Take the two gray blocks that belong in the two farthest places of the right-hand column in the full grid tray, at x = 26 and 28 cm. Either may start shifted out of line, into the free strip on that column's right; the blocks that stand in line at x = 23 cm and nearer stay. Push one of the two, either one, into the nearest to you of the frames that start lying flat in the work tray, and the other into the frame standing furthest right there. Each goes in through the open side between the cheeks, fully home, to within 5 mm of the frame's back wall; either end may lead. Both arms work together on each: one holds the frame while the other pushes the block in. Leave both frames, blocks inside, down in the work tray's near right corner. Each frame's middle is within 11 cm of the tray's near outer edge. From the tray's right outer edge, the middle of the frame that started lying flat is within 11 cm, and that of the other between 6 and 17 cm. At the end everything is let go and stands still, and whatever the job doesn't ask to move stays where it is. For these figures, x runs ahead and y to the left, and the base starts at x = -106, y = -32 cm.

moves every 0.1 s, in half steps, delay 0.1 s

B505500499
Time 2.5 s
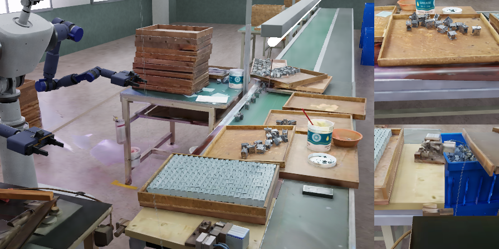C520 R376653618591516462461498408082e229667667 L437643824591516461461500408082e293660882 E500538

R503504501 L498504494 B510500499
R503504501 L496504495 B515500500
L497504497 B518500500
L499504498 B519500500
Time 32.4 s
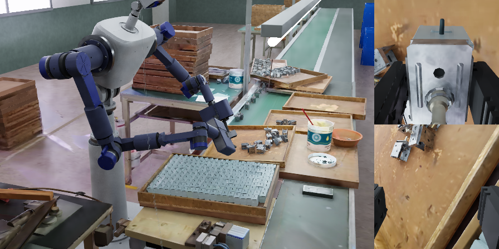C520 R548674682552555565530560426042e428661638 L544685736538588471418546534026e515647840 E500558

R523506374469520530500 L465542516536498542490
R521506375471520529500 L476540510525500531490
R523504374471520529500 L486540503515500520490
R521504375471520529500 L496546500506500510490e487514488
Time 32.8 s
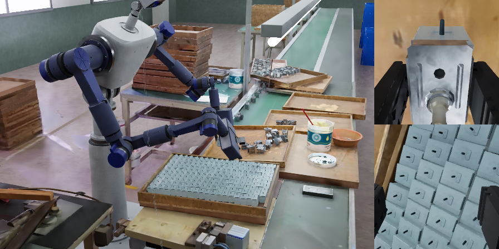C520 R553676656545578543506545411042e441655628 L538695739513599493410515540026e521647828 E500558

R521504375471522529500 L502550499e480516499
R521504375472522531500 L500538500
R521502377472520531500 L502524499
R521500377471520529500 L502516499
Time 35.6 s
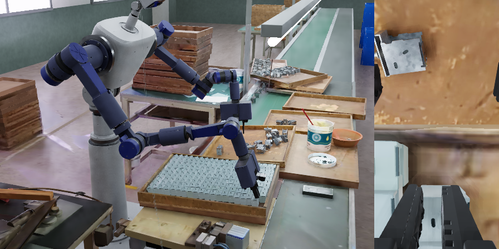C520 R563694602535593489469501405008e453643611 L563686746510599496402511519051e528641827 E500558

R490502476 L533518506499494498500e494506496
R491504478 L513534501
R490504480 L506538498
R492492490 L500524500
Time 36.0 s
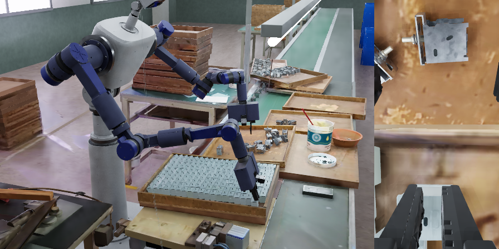C520 R562694598534593489469500405008e452643609 L570690747511599495402512513051e528641827 E500558

R494482496 L500508500
R497480503505502517529
R499480507511504532529
R506484509512504530517
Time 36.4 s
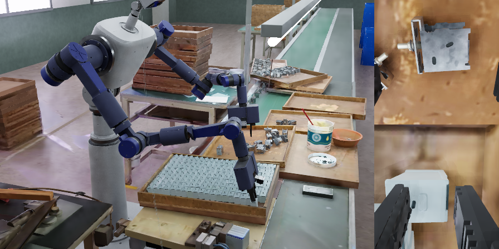C520 R559693597524597491468499405027e456639608 L570692747511599495402511513051e527642827 E500558

R506498509510504524500
R504506505503502514500
R503506501
R502506499
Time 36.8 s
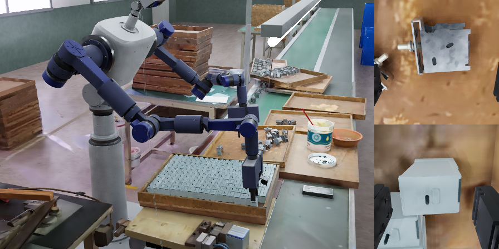C520 R560692598510599496466499406037e466626609 L570692747511599495402511513051e527642827 E500558

hold
hold
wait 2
R503500501502498499500 L500516500501496502500
L500532500499492503500
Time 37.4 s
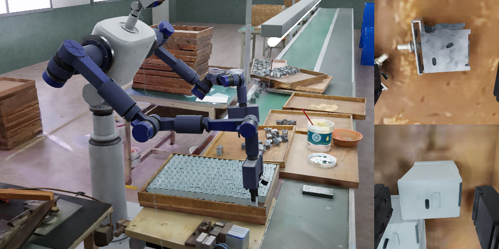C520 R560693598510599496466500406037e467626609 L570692747511599496401511513051e527642827 E500558

R503506501 L500542500498492501500
R502512499 L500546500498490501500
R502512499 L500534500499494503500
R503512501 L500522500
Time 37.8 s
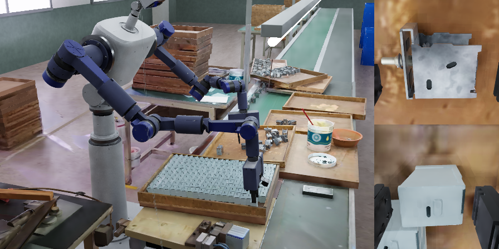C520 R561695598510599496466500406037e467625609 L571701747510599495401510506051e525644827 E500558

R503512501 L500516500
R502510499 L502512499
R500506500 L500508500
hold
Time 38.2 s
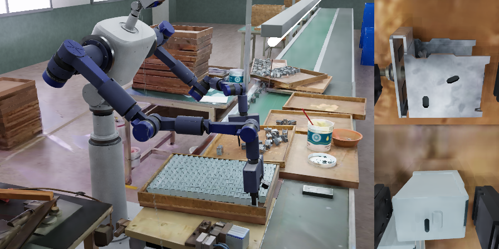C520 R561697598510599496466500406037e467625609 L571703747509599495401510506051e524645827 E500558

hold
hold
hold
R501500502500498500463 L500500500500498500460
R501500502500498500463 L500500500500498500460
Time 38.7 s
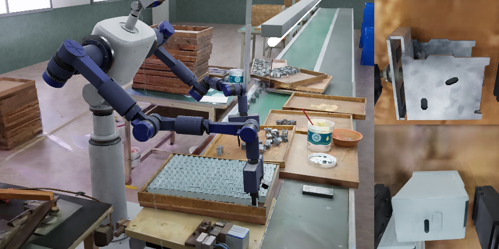C520 R561697598510599496467500406026e467625609 L571704747509599495401510506039e524645827 E500558

R500500500500500500474 L500500500500500500462
R500500500500500500475 L500500500500500500463
R500500500500500500475 L500500500500500500463
R498484501 L500494500
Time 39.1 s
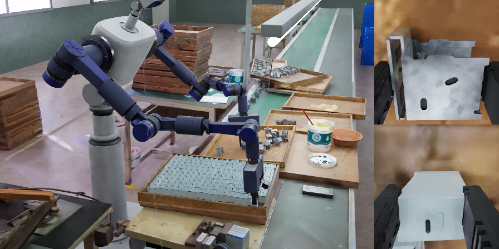C520 R561697598510599496467500406026e467625609 L571704747509599495401510506038e524645827 E500558

R496466502 L500490500
R494442502 L498484501
R493426503 L498480501
R486442534503492490490 L498474501
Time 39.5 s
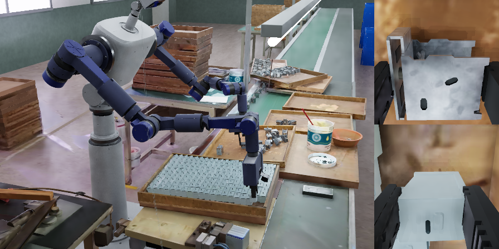C520 R560688599510599497467500405026e466627609 L570702747509599495401510507038e524645827 E500558

R477462565505484481490 L498468501
R465482596507476474490 L496462501
R461490613506472467490 L496458500
R459494622508472467490 L489460489501510502490
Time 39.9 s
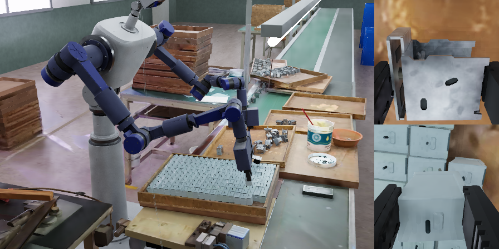C520 R554679618529596504484509402026e453642612 L569694747509599496401510507038e526643826 E500558

R460494620508472467490 L483464479500518504490
R460492620506472467490 L475468465498526505490
R460492620506472467490 L470472458499532507490
R460490620508470467490 L469474456499534507490
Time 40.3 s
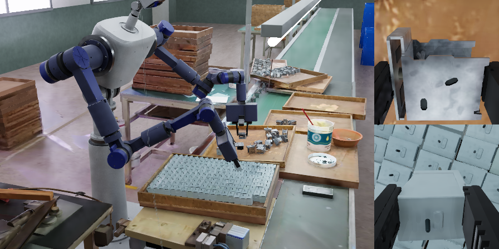C520 R547677640548586515505515401026e437656618 L565687742505600494403507522038e529641823 E500558

R458490620508470467490 L469474456498534505490
R458492620508472467490 L469474456498534505490
R458490620508472467490 L470476458497534508490
R458490620509472468490 L473476459496530506490
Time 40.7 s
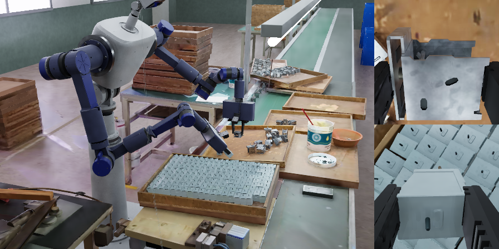C520 R538673669565568534533515407026e418665622 L558681732497600491413502549038e532638816 E500558

R460490620509472468490 L474478463496528506490
R460490620508472467490 L476480467496526506490
R458488620508472467490 L479482470497522503490e501498471
R483500608507472469490 L483486474496518501490e499500477
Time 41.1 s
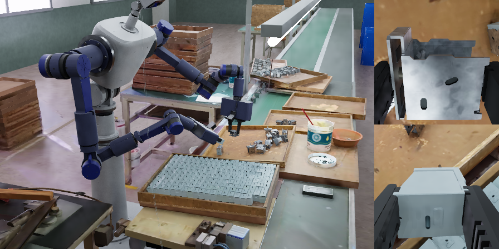C520 R531670691571550550553509416026e408668624 L553678726492599490423500563038e534636811 E500558

R508512596507474469490 L485488478497516503490
R530514570505480476490 L487490484497514503490
R540518551505486485490 L490492487498510501490
R540510535503494492490 L495496493
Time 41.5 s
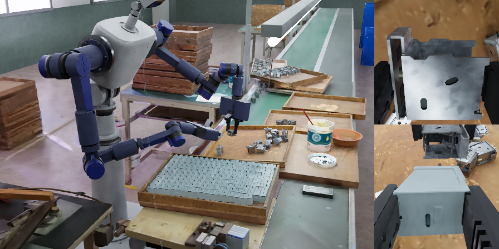C520 R534673709569534564568500427026e409667621 L550676722490599489430501572038e535636807 E500558

R531504528
R516500517
R504498505
hold
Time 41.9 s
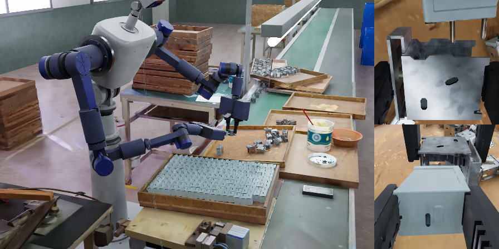C520 R539673714569532566569500428026e416666623 L550675721490599489431501573038e535636807 E500558

hold
R503504503495500504490
R509506505493500509490
R511502506496500506490
R509500507
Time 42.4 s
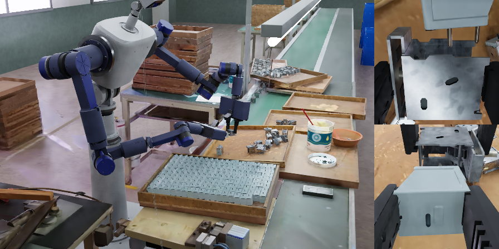C520 R540675715567536564569500428026e417665624 L550675721490599489431501573038e535635807 E500558

R510498504
R512496502
R510492498501500497490
R509490496
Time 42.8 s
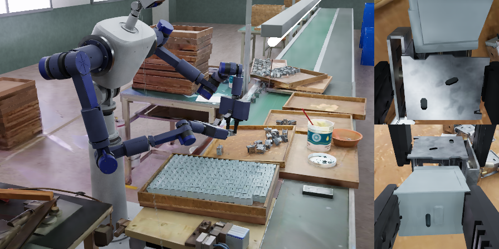C520 R542674716567536564569500428026e419665625 L550675721490599489431501573038e535635807 E500558

R510498498513500488490
R508504503521500478490
R506510504520500481490
R507514506517500484490
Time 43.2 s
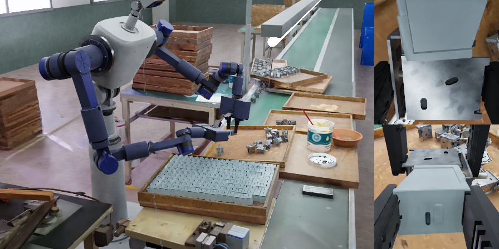C520 R544674716570520568570498428026e419664620 L551675722490599490431501572038e535635807 E500558

R506510510510502494490
R502506514505502502490 L497500497
R499502509
hold
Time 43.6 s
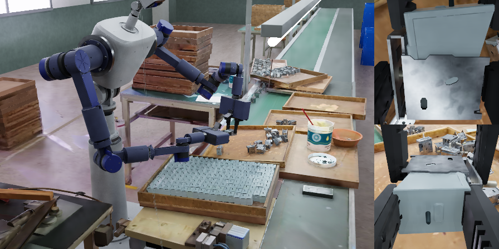C520 R545675718571515569569499428026e420664619 L550675721490599489431501572038e535635807 E500558

hold
hold
R500500500503500501514
R500500500503500501509
R500502500500500500505
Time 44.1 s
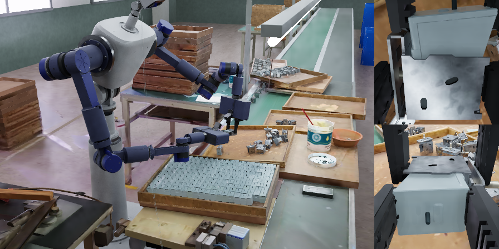C520 R545675718571514569569500428033e420664620 L550675721490599489431501572038e535635807 E500558

hold
hold
hold
hold
R494500496
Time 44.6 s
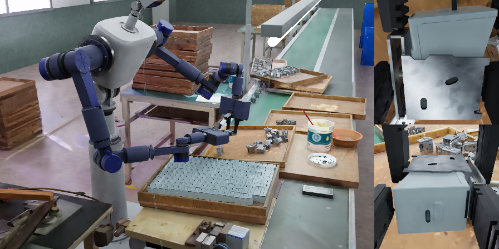C520 R545675718571514569569500428035e420664619 L550675721490599489431501572038e535635807 E500558

R489500489
R487502488
R488502492
R494500496500500500474
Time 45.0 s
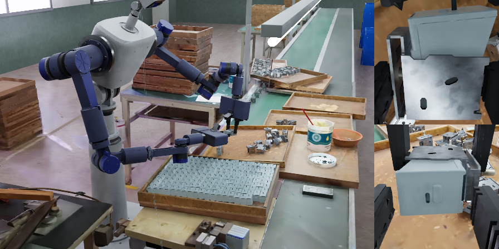C520 R543676716571515569569499428035e419664618 L550675721490599489431501572038e535635807 E500558

R497500499500500500474
R500500500500500500486
hold
hold
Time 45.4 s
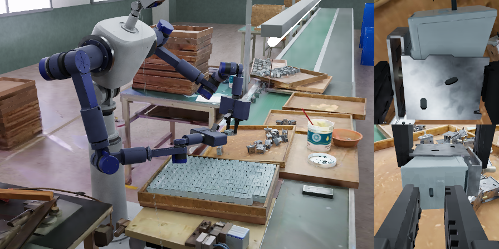C520 R542676716571515569569499428010e418664617 L550675721490599489431501572038e535635807 E500558

hold
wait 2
R504502505
R510502509
R513500512
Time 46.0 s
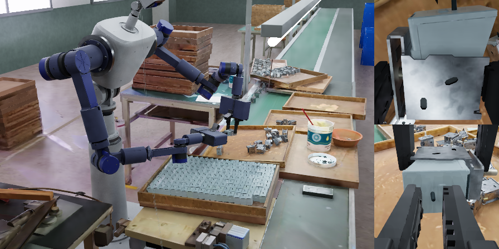C520 R543675717571515569569499428009e419664618 L550675721490599489431501572038e535635807 E500558

R514500514
R512500514
R513500512
R507500506
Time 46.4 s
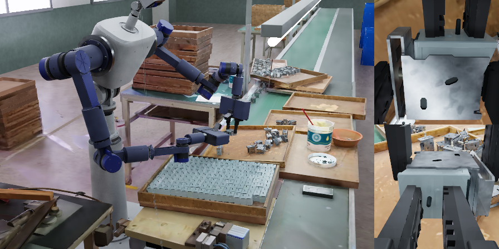C520 R545676719571515569569500428009e420664622 L550675721490599489431501573038e535635807 E500558

hold
hold
hold
R486496486
R471494471
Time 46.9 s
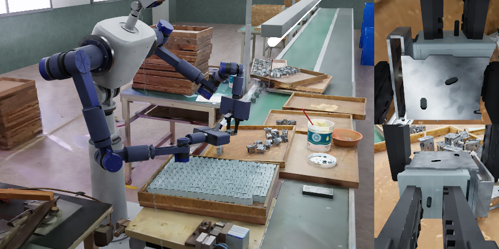C520 R545676719571515569570500428009e420664621 L550675722490599490431501573038e535635807 E500558

R452492444
R437488429
R452486403497500499533 L487514501501492497490
R474484383498500501533 L477528501502484495490
